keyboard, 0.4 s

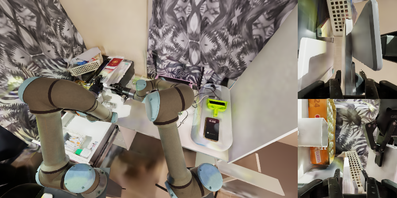R -295 760 745, -92 0 39, 0 -100 0, 42. L -355 665 748, 14 1 99, -6 -100 2, 38. Camera 919, 1 77 63, 100 -1 0

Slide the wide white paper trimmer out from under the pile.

R> d1 L> x38
